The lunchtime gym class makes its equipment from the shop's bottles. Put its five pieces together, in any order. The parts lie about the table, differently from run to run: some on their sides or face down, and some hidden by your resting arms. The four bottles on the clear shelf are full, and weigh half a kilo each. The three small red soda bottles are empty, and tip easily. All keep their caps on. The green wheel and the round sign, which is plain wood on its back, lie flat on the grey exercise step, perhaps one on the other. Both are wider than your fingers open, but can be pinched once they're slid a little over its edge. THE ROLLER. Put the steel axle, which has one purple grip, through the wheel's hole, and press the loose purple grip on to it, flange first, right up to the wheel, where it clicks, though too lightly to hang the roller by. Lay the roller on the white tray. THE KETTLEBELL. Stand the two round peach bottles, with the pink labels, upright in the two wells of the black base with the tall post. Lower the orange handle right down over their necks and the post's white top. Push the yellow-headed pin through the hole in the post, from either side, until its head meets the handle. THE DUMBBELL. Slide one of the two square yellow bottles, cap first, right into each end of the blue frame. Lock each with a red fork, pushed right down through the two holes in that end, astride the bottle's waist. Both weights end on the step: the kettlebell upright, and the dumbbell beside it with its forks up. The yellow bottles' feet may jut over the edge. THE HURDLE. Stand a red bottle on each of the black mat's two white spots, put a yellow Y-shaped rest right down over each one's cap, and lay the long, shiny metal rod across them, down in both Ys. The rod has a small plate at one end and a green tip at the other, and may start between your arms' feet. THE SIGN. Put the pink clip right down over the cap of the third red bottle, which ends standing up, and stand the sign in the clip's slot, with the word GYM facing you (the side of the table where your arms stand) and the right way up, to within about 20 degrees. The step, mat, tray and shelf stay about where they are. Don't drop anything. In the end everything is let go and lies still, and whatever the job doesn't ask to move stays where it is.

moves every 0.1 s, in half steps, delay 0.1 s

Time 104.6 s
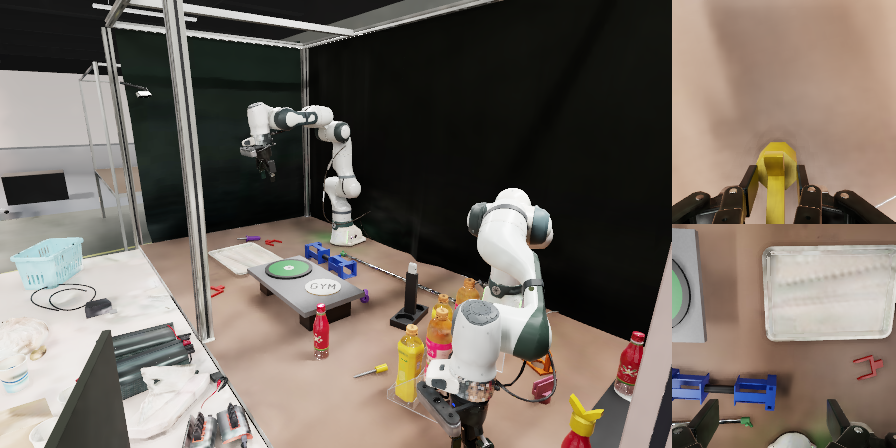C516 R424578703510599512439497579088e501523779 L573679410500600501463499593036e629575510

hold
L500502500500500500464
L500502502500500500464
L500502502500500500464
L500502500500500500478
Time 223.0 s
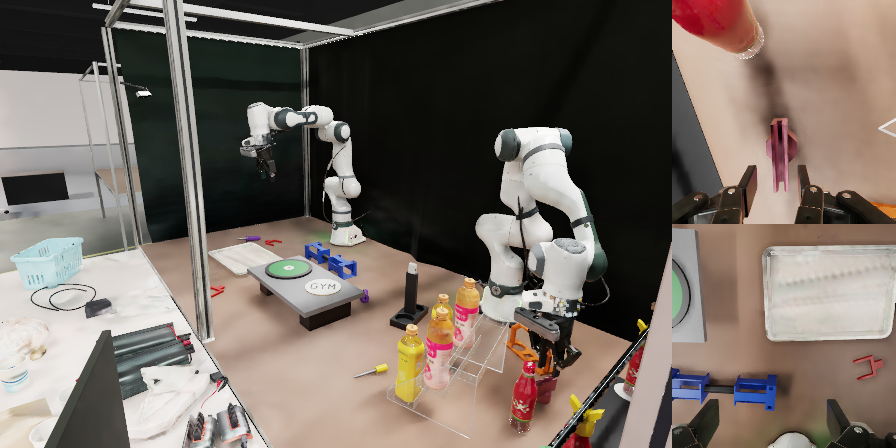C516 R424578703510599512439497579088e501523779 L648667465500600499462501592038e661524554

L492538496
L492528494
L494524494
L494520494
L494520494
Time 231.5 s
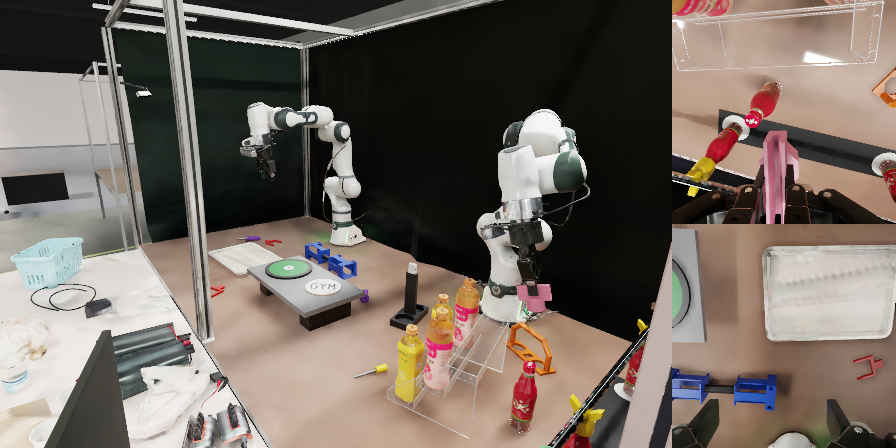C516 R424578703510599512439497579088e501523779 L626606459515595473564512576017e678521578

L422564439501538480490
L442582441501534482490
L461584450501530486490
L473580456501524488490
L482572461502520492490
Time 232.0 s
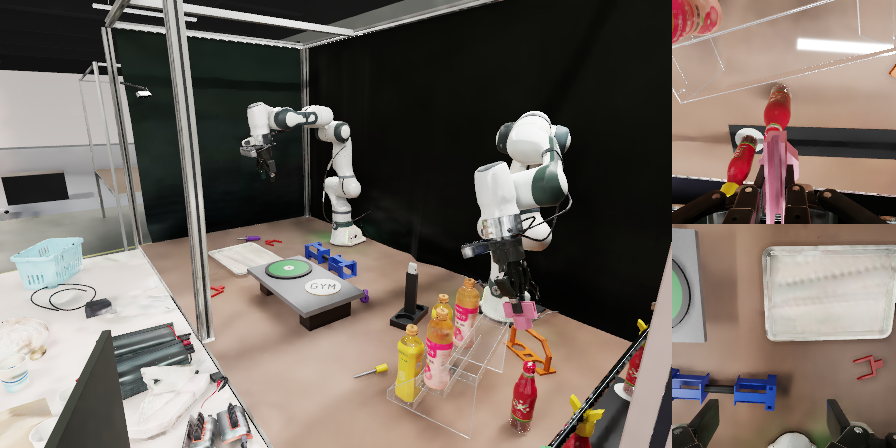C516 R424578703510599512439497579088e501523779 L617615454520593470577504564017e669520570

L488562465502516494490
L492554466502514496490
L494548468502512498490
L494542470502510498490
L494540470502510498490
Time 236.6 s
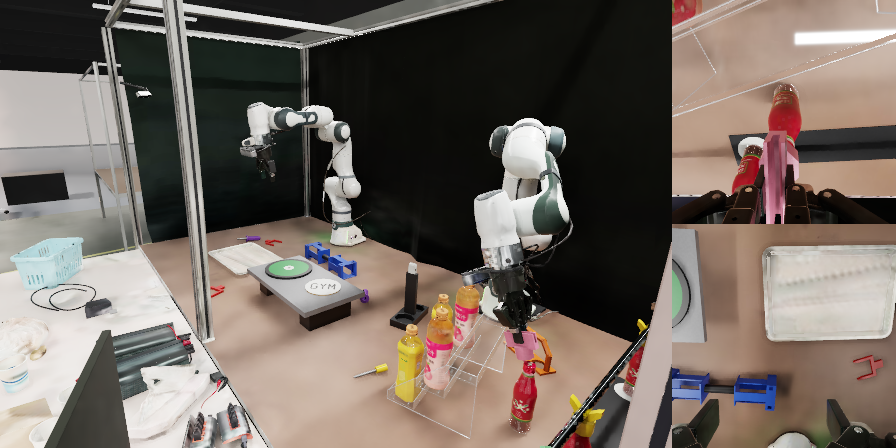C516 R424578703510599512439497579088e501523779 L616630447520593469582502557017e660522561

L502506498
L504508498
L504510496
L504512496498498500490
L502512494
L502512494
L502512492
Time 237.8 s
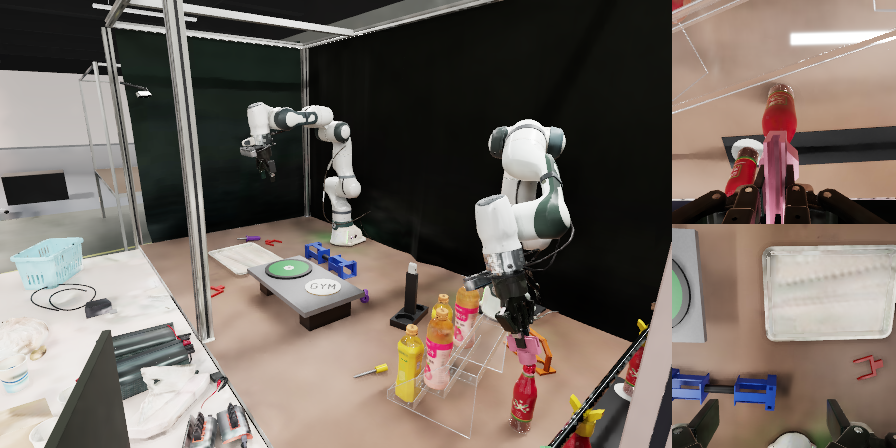C516 R424578703510599512439497579088e501523779 L618633446522593470581500558017e659522560

L503504480
L503506482500500506490
L503506484507500510490
L503508484511502513490
L507506482513502513490
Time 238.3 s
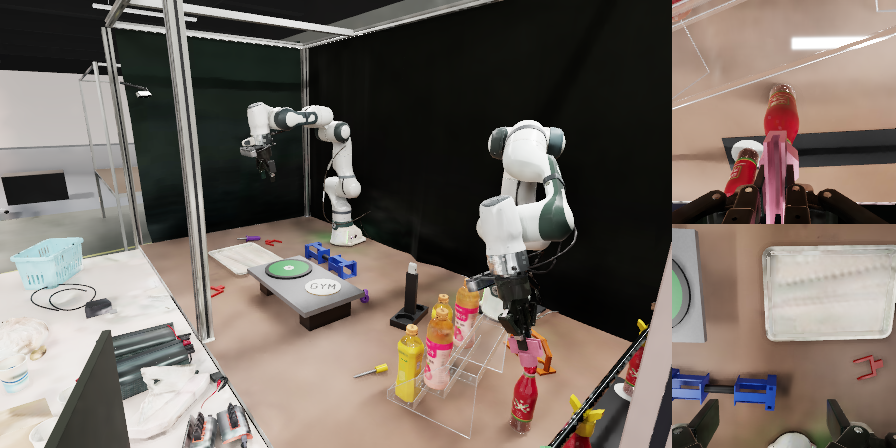C516 R424578703510599512439497579088e501523779 L618633445519594473581501559017e658523559

L509508483515500513490
L509510485515500511490
L507510490510500507490
L506508492506498504490
L506504496
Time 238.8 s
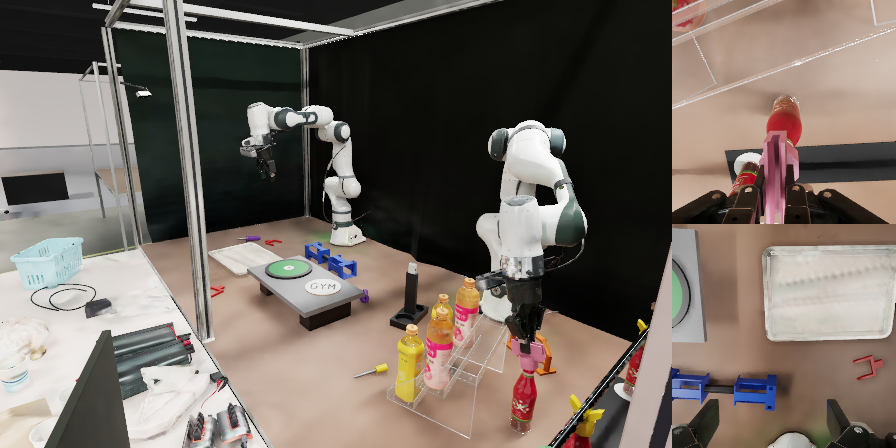C516 R424578703510599512439497579088e501523779 L619634443511598481581502558017e657523556

L506502496
L506500498
L506500498
L506500498
L506500498
L506500498
L506500498
L504500498
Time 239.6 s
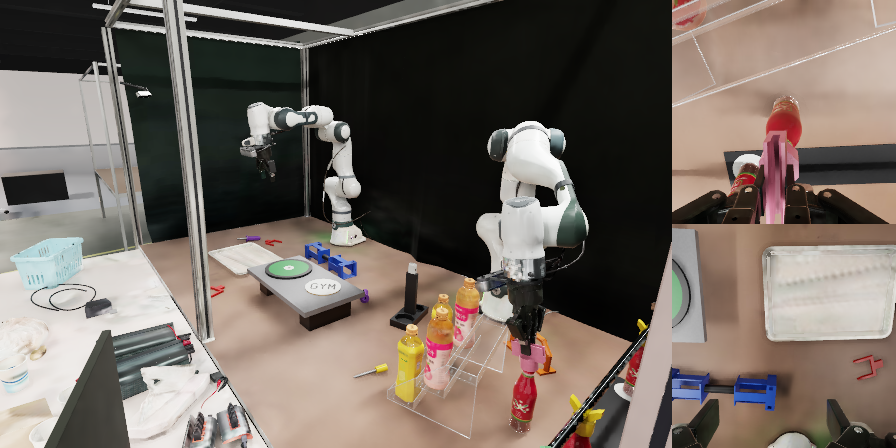C516 R424578703510599512439497579088e501523779 L619635443511598482581502559017e657524555

hold
hold
L496500500
L496500500
hold
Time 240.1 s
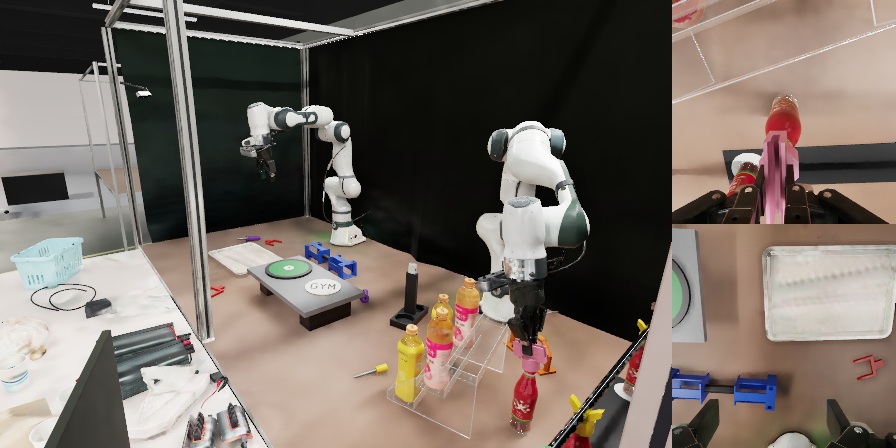C516 R424578703510599512439497579088e501523779 L620635442511598482581502559017e657524555

hold
hold
L502500500504500502490
L502502498508500506490
L504504496510502507490
L506504494512502507490
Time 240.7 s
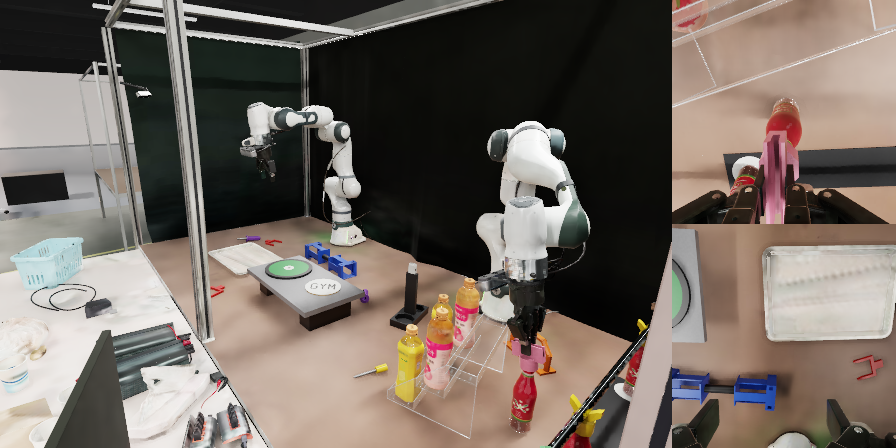C516 R424578703510599512439497579088e501523779 L619635443509598485581502559017e656524555

L508506494512500507490
L508506494515500509490
L509506491512500507490
L511506491512500507490
L511506491510500505490
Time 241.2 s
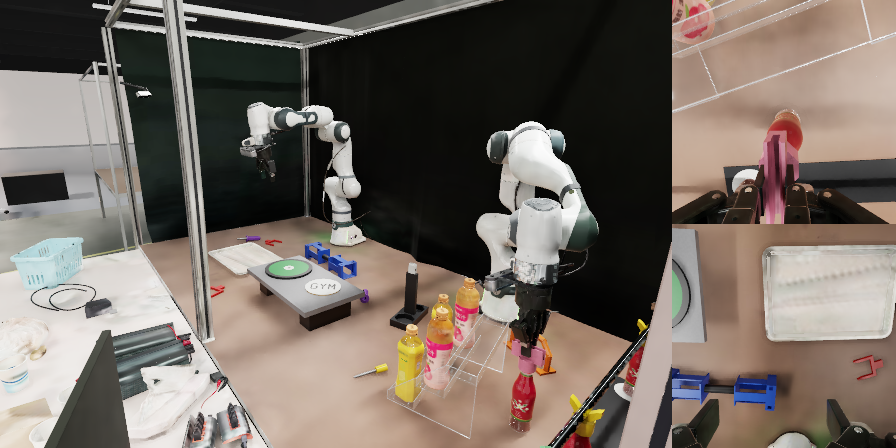C516 R424578703510599512439497579088e501523779 L619635442502600493581502558017e655525552

L510508493510500505490
L510508493510500507490
L510508493512498507490
L512508493508498504490
L512508493
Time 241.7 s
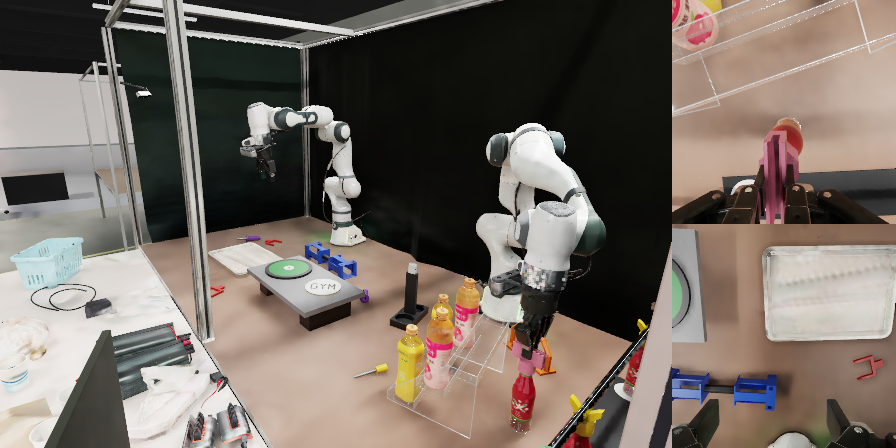C516 R424578703510599512439497579088e501523779 L619637442497600500581502558017e653526549

L508510496
L506510500
L508510500
L508510500
L508508500
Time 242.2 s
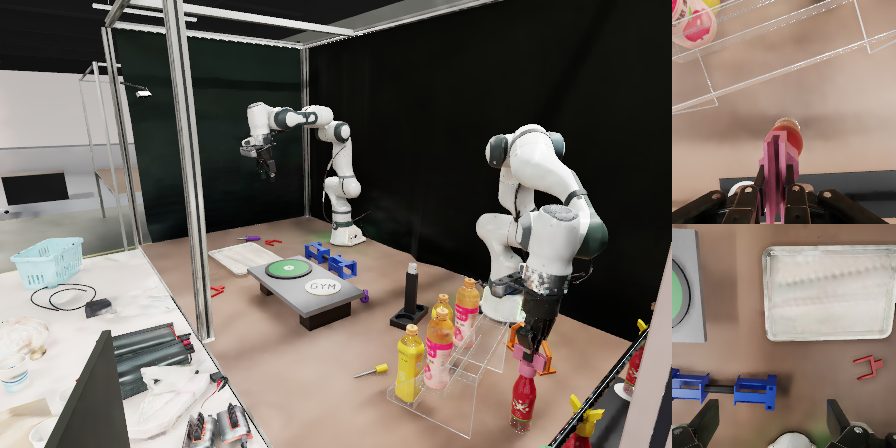C516 R424578703510599512439497579088e501523779 L620638441498600501581501559017e652527548

L508506500
L508508500
L508506500
L508506500
L508508500
L508508500
L508506500
L508506500
L508506500
L508506500
L508506500
L506506500
L504506500
L500506502
L500506502
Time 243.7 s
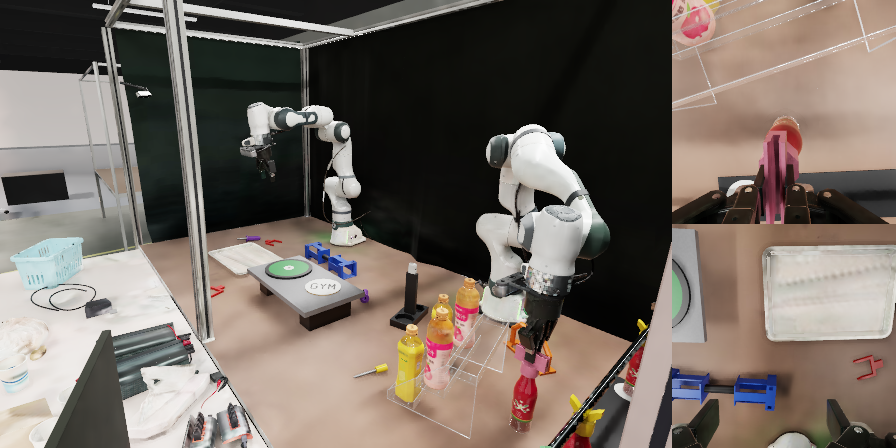C516 R424578703510599512439497579088e501523779 L621638441497600501581501559017e653527548

L500506502
L500506502
L500506502
L500506502
L500506502
L500506502
L500506502
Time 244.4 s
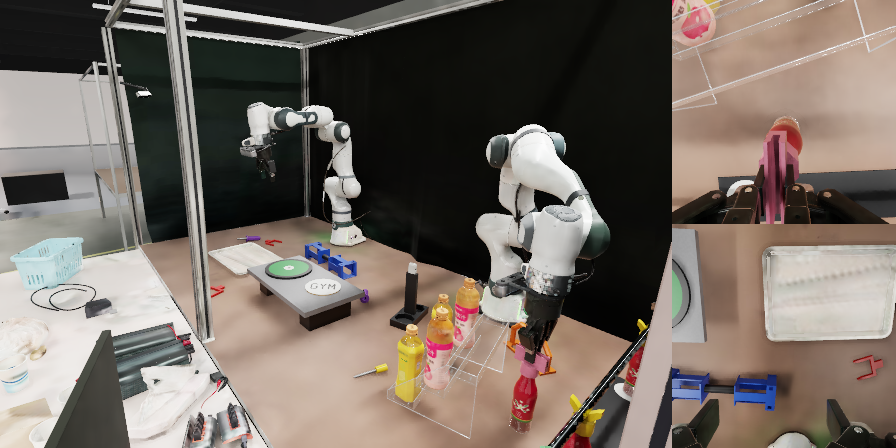C516 R424578703510599512439497579088e501523779 L621638441497600501581501559017e653527547

L500504500
L500500498
L500502498500500500516
L500502498500500500516
L500502498500500500516
L500500498500500500510
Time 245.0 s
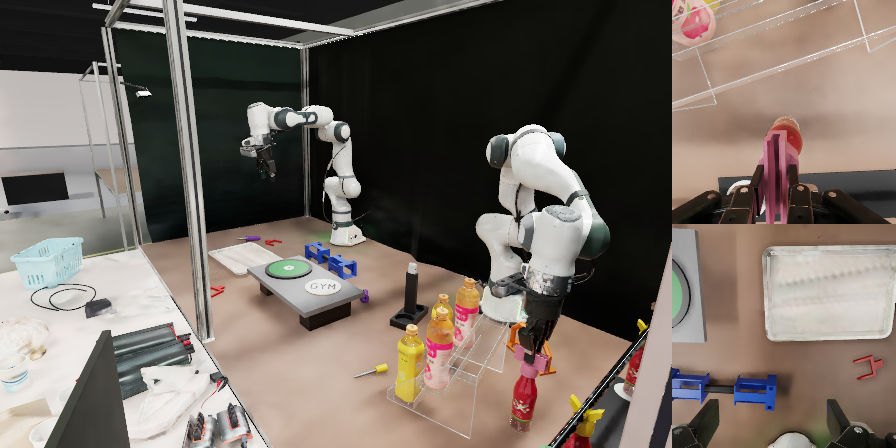C516 R424578703510599512439497579088e501523779 L621639441497600502581501559028e653527547

L498494498
L496488496
L496486496
L498486496
L498486496
L498486496
L498486496
L498478496
L498470496
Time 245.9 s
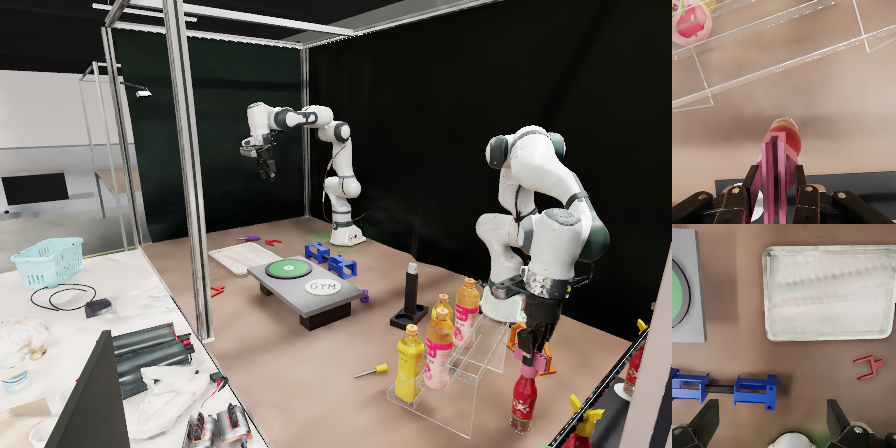C516 R424578703510599512439497579088e501523779 L621640441498600502581500559033e652527547

L500458500
L502446504
L505424510
L509402513
L509372517502502500500
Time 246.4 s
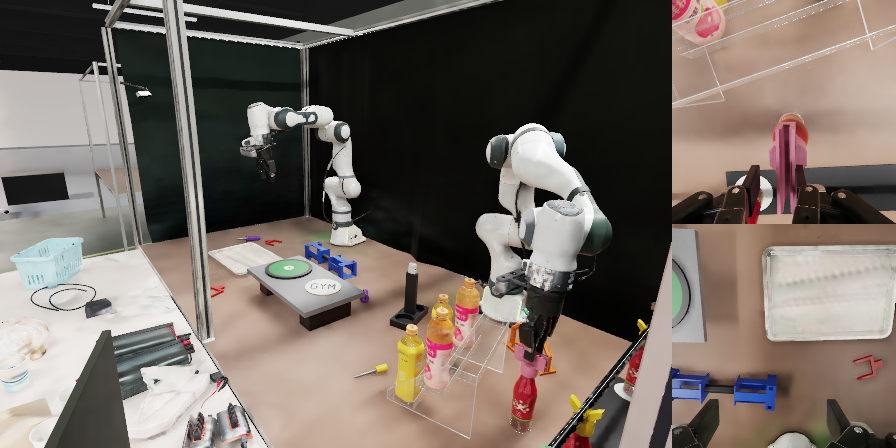C516 R424578703510599512439497579088e501523779 L619633439496600501581502559033e653527548

L509350519502504498500
L487360543502506496500
L464380564500510494500
L449422577500510492505
L443456584499508490505
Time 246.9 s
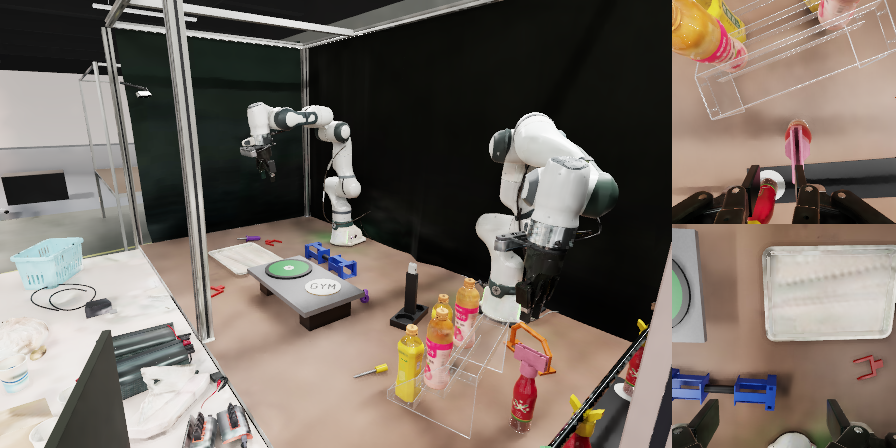C516 R424578703510599512439497579088e501523779 L614610443492600502584505555033e657524554

L447478583499504488505
L472494566499500488500
L476498568499500488500
L474496572497502490500
L465494580497504490500
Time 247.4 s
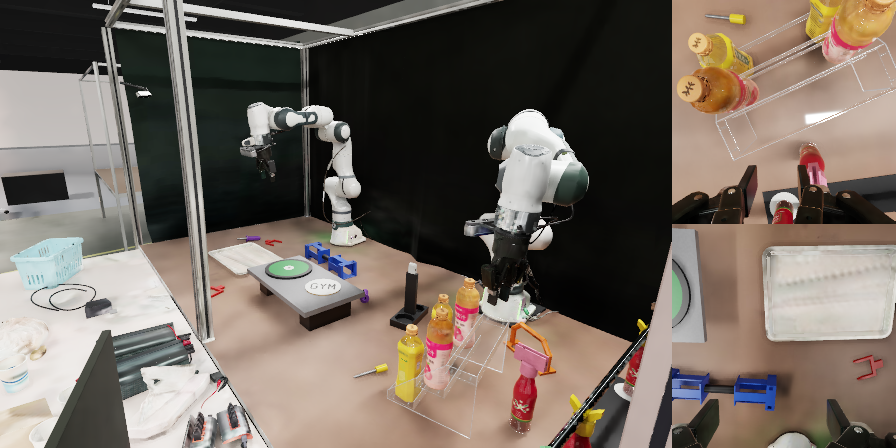C516 R424578703510599512439497579088e501523779 L600607453493600503587505549038e657523558

L478492569495502490500
L476492570495502490500
L474494572495502490500
L465496576495504490500
L478496561493502490500
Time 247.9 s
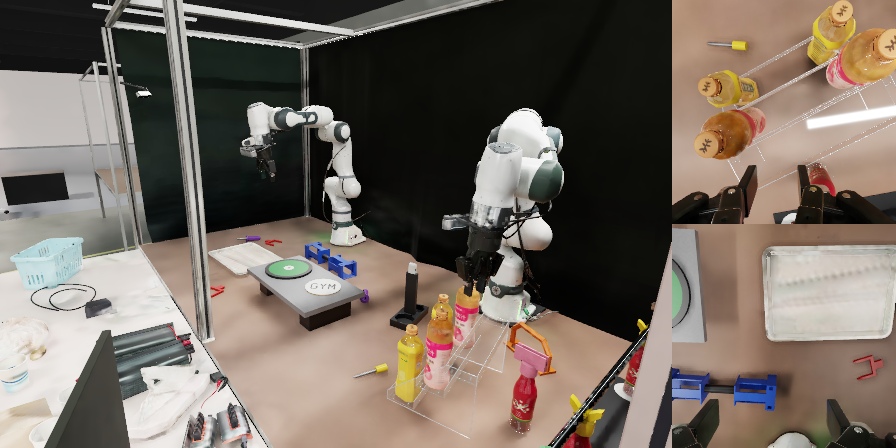C516 R424578703510599512439497579088e501523779 L590606463493600504590504544038e658522561

L476496564493504490500
L474496564494506492500
L466496570494506492500
L479496557494504492500
L474496560492504493505
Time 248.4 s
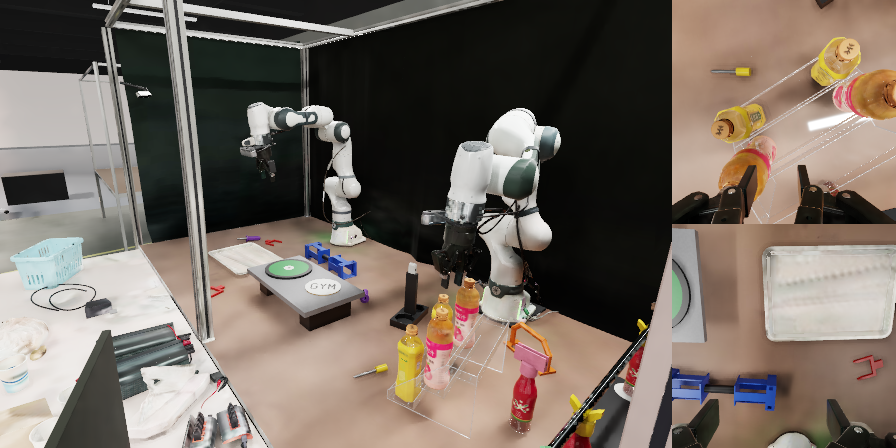C516 R424578703510599512439497579088e501523779 L579606474494600505593503538038e657522564

L472496560492506493505
L462496566492508493505
L475496554492506493500
L473496554492506493500
L471496554492508493500
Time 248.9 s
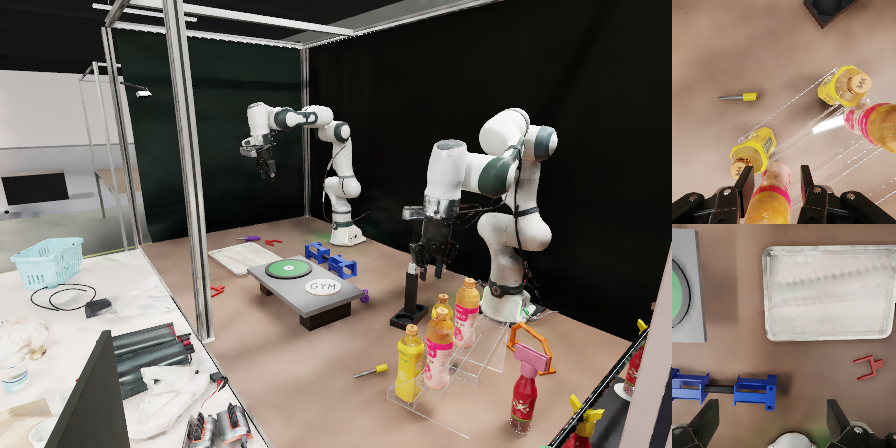C516 R424578703510599512439497579088e501523779 L568606485495600505595503530043e656522565

L462496560490510495500
L473496548490506495500
L469496548490506495500
L465498548490508495500
L455498553490512495500
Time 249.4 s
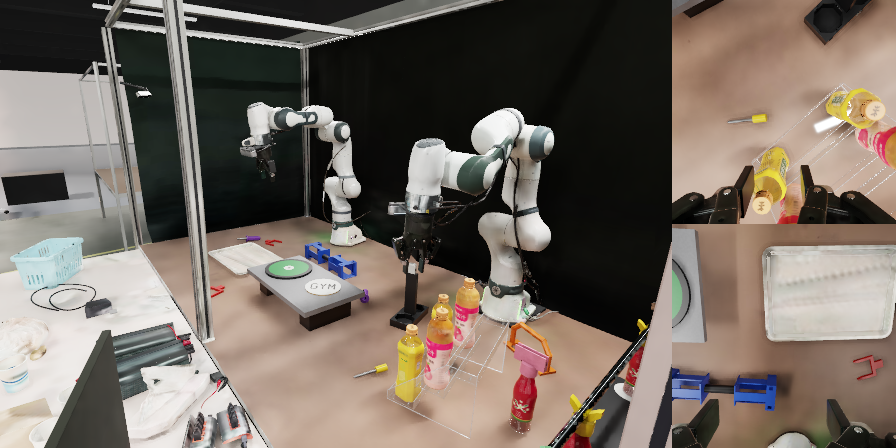C516 R424578703510599512439497579088e501523779 L559606495495600505598503521043e655522567

L466498538492508494500
L460498538492508493505
L452498537492508493505
L441500544492512493505
L452502531492508493500
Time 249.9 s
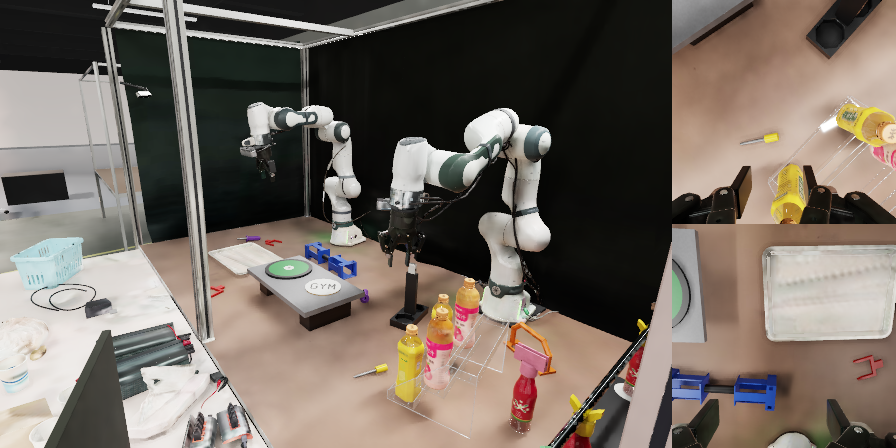C516 R424578703510599512439497579088e501523779 L550605506495600505599504511047e653522568

L450502533492508493500
L446502535492510493500
L438500542492512493500
L452500531492508493500
L450500531492508493500
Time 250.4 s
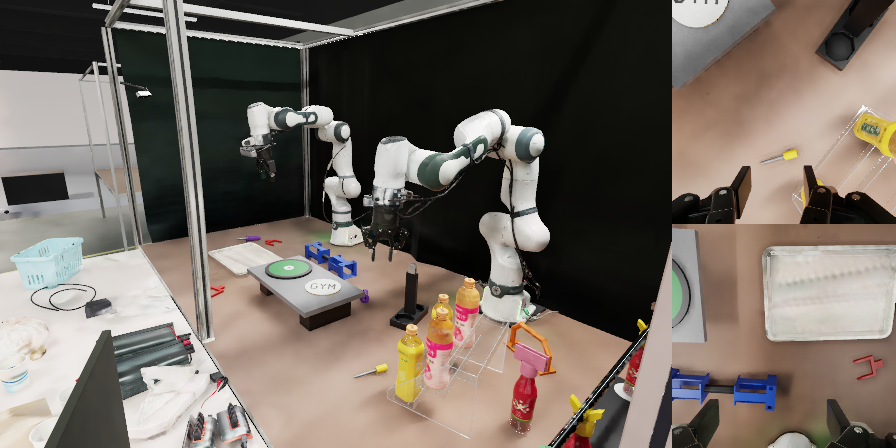C516 R424578703510599512439497579088e501523779 L539605516495600505600505500048e648523567

L448500533490510493500
L440498542489512491500
L454500531489508491500
L452500533489508491500
L448500533491508491500
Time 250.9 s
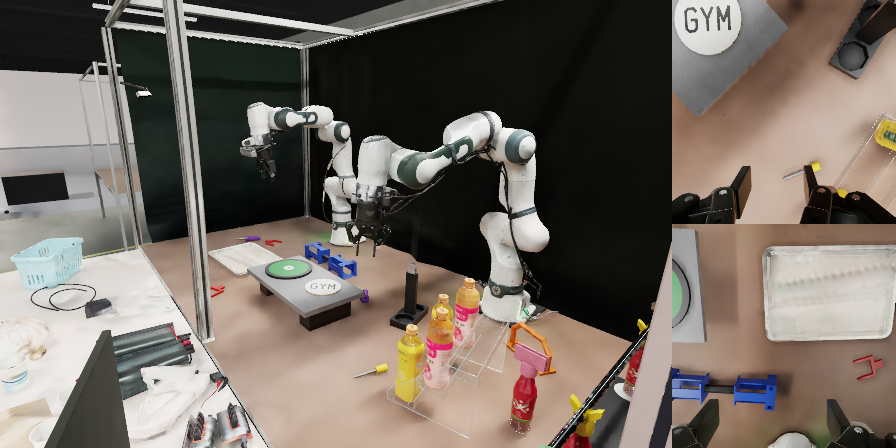C516 R424578703510599512439497579088e501523779 L528605526495600505599505491048e642524567

L440500540489510491500
L454498529489506491500
L450500531489506491500
L446500533490506493500
L436500540490508493500
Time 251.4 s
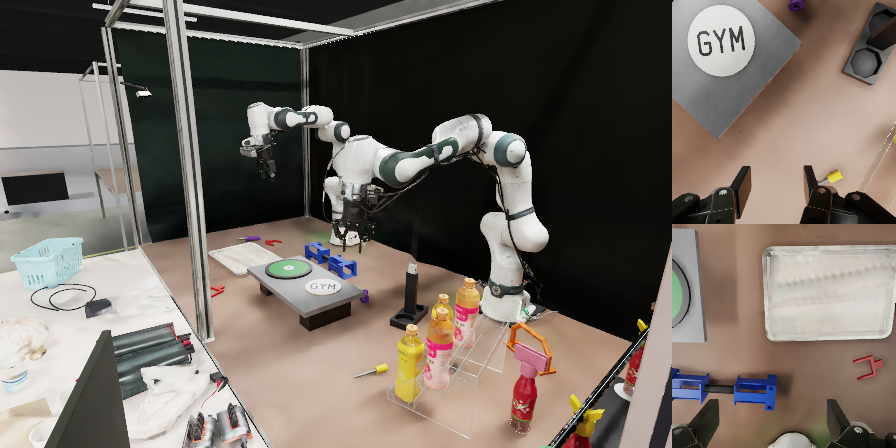C516 R424578703510599512439497579088e501523779 L518606536496600505598505482048e635527566

L452500529490504493500
L448502531490504493500
L444504533490504493500
L436506542488504493500
L450504529488502493500
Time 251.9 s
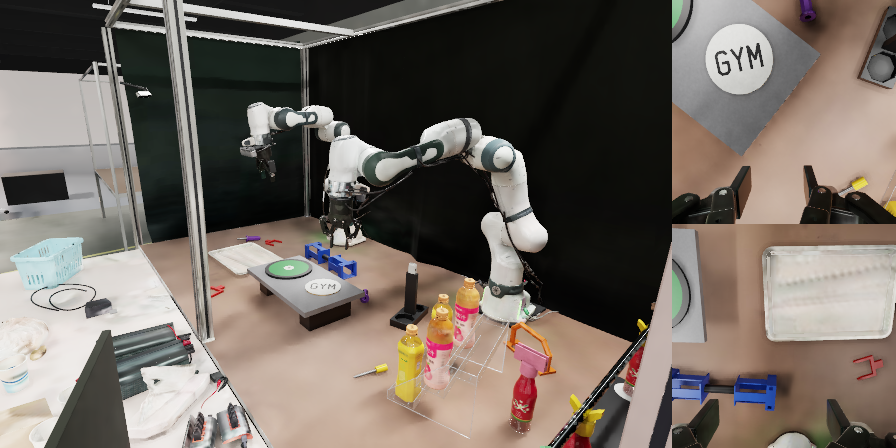C516 R424578703510599512439497579088e501523779 L507606545496600506596505474048e628531565

L446512533488502493500
L442516534490502493500
L434520540488502493500
L448518527488500493500
L448532527488500495500
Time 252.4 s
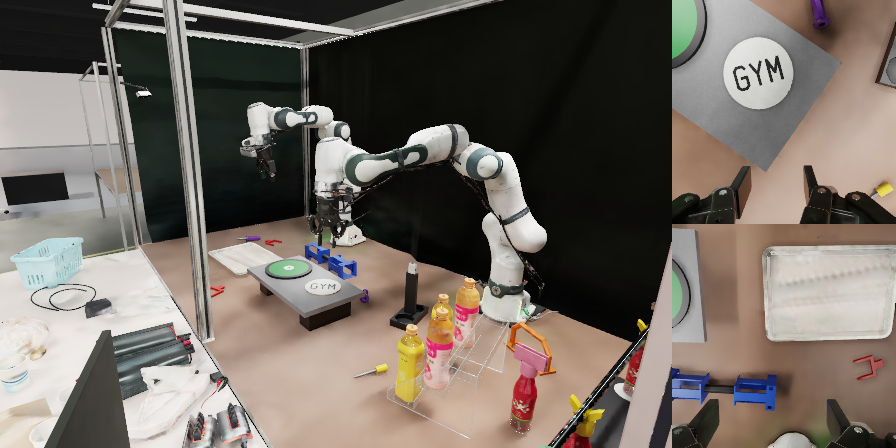C516 R424578703510599512439497579088e501523779 L497608555497600506594504468048e618537565

L448542527488500495500
L446552531488500495500
L457540521488498495500
L465554514488498497500
L472566506488498497500
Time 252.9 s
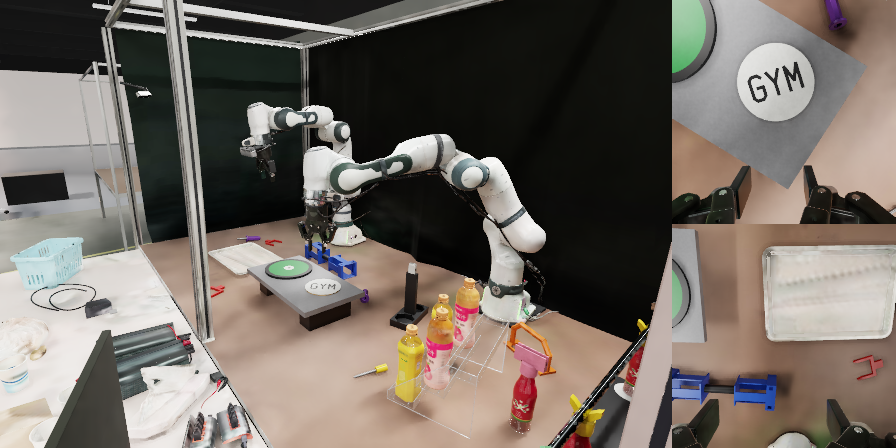C516 R424578703510599512439497579088e501523779 L489617562499600506593503463048e609545566

L474578504488500499500
L478562499488498499500
L482562501488500499500
L486554499486500501500
L488550499486500501500
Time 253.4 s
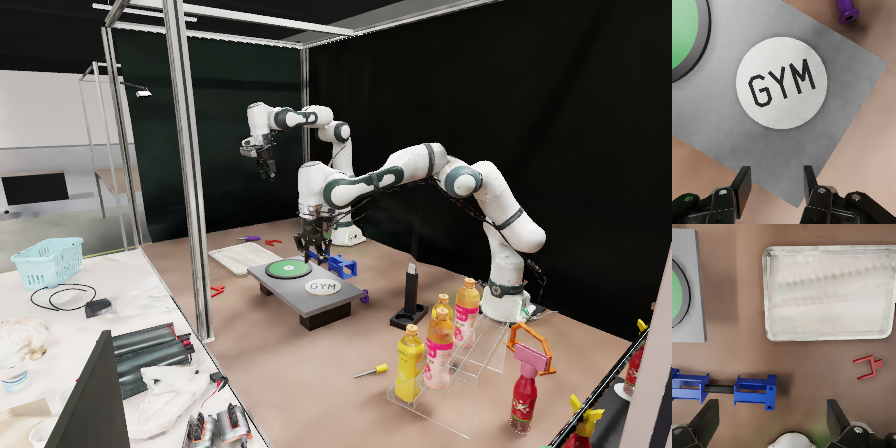C516 R424578703510599512439497579088e501523779 L485629565500600507592502462048e605550566

L492546498486500501500
L496538496488500499500
L498532496488500499500
L500528494488500501500
L500526494486500501500
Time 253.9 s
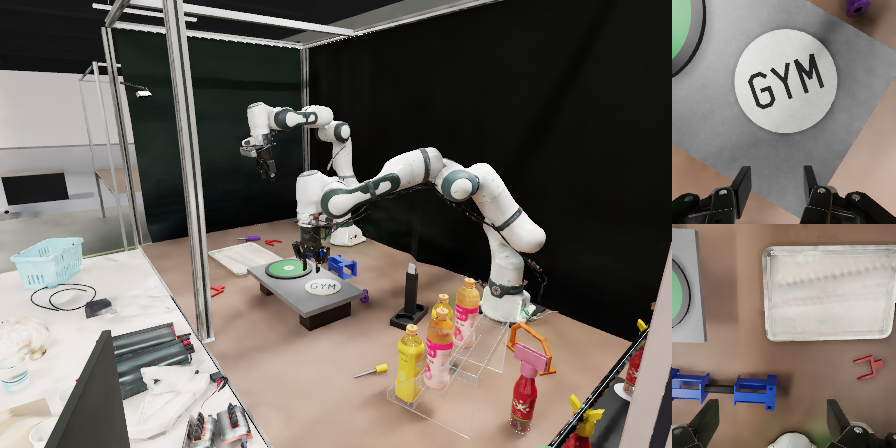C516 R424578703510599512439497579088e501523779 L483636565500600507592502461048e603552566

L500524494486500501500
L502524494486500499500
L502526494488500499500
L502522494488500499500
L502516494488500501500
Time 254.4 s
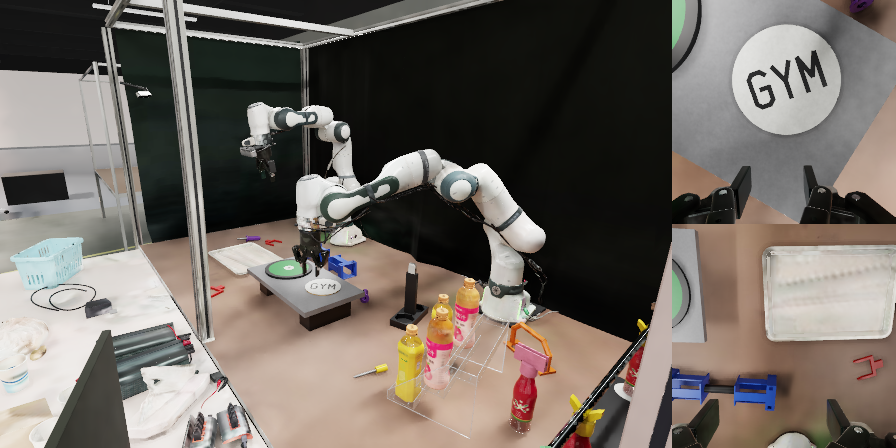C516 R424578703510599512439497579088e501523779 L483640566500600506592502461048e602553566

L502510494488500501500
L502506494486500501500
L504506492488500501500
L504506494488500501500
L504506494488500499500
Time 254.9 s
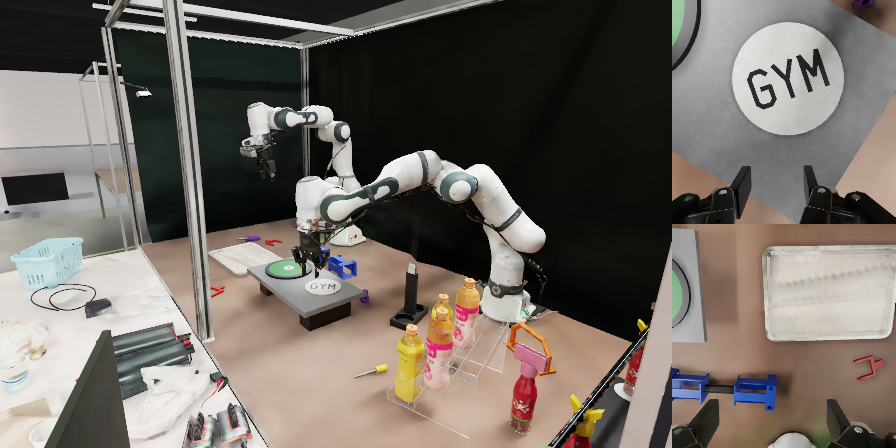C516 R424578703510599512439497579088e501523779 L483641566500600506592503461048e602554566

L506506494488500499500
L506506494488500499500
L506506494488500499500
L506506494488500499500
L506506494488500499500
L504504496490500499500
L504502498492498500500
L502500498494496500500
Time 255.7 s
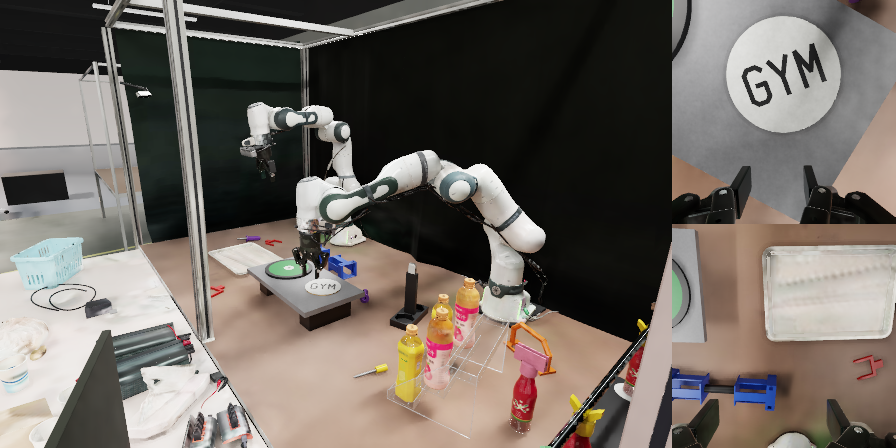C516 R424578703510599512439497579088e501523779 L483641565500600503591501459048e602554566

L502498496
L502498496
L502498496
L502498496
L502498496
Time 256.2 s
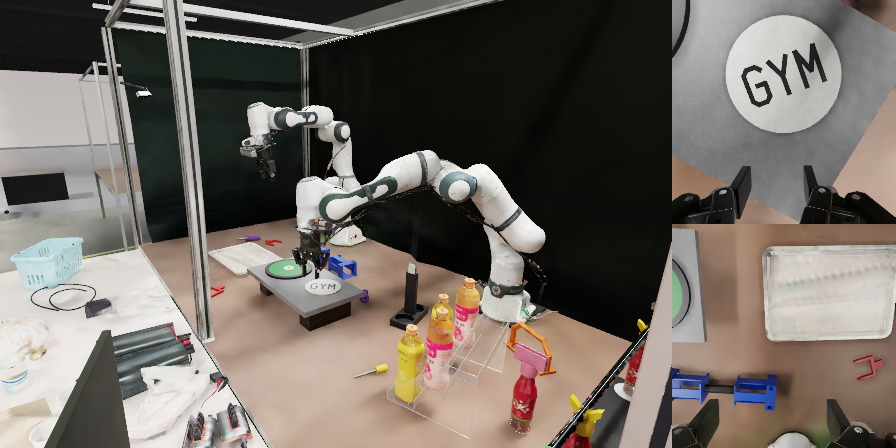C516 R424578703510599512439497579088e501523779 L483642565500600501591500460048e602554566

L502498496
L502496498
L504496498
L504496498
L506518500
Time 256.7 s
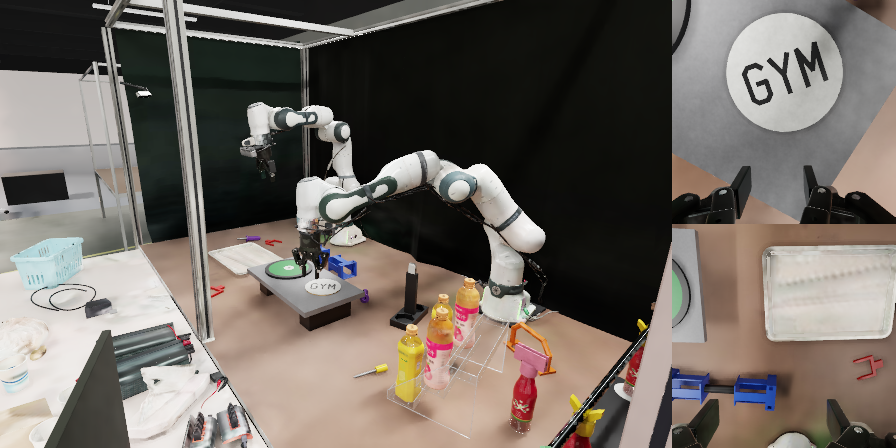C516 R424578703510599512439497579088e501523779 L483642565500600501592500461048e602554567

L508538500
L510558501500498500500
L512568501500496500500
L510568499
L508560498500496500500
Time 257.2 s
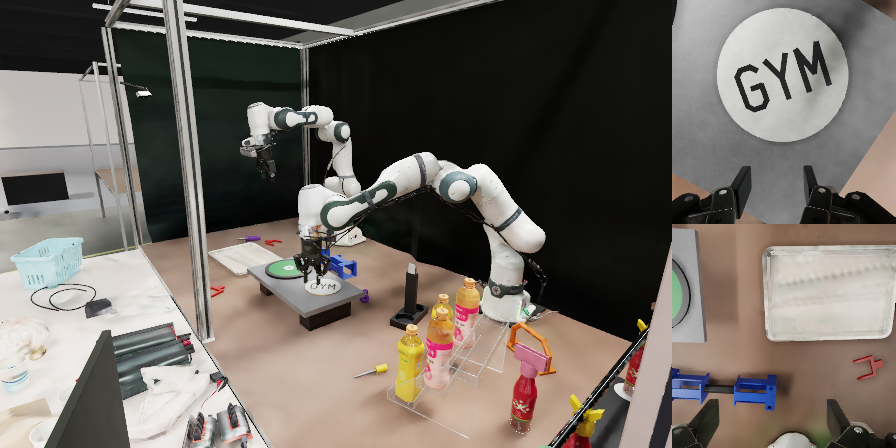C516 R424578703510599512439497579088e501523779 L484649566500600500592500462048e602554566

L504550496
L502532494
L498524492
L496520492
L495520490
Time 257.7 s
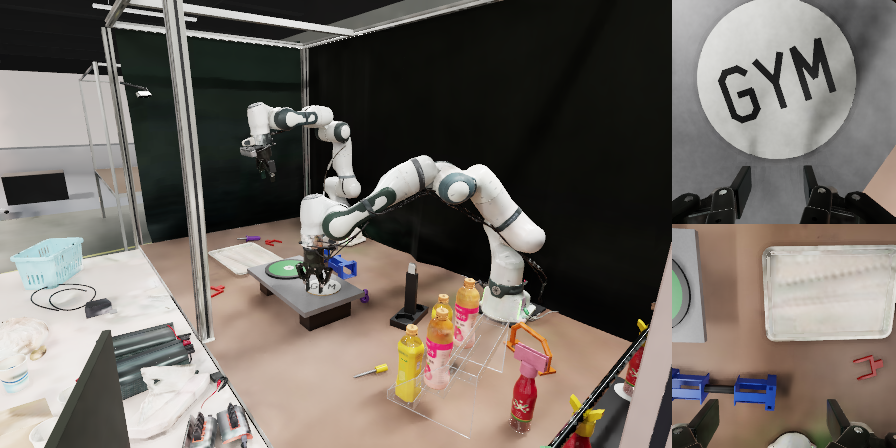C516 R424578703510599512439497579088e501523779 L486657567500600501593500463048e601555566

L496524492
L496520492
L496522492
L494522492
L493522490
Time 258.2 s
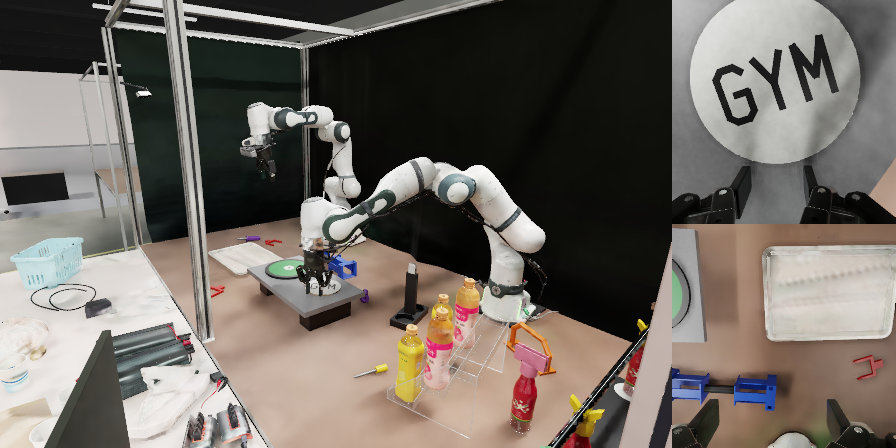C516 R424578703510599512439497579088e501523779 L486660567500600500593500462048e600555566

L493520490
L493516490
L496510492
L496508492
L496506492
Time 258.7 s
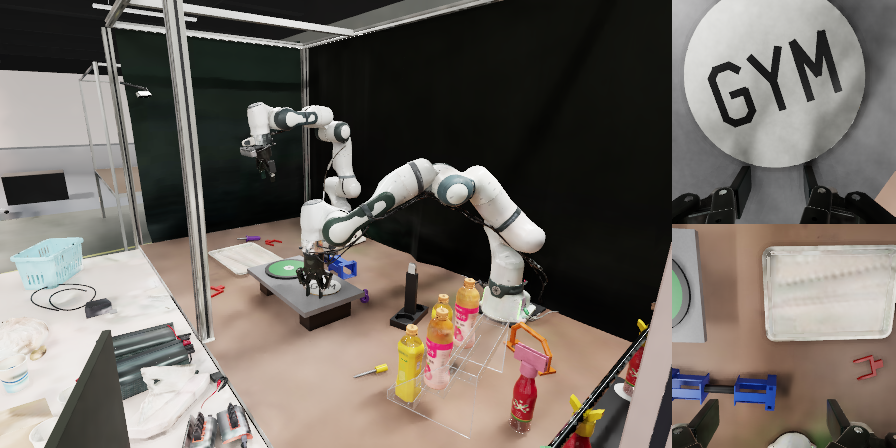C516 R424578703510599512439497579088e501523779 L486662567500600500593500463048e600556566

L496506492
L496506492
L496506492
L496506492
L496506492
L496506494
L496506494
L496506496
L496506496
L496506496
L496506496
L496506496
L496506498
L498506498
L498506500
L500506500
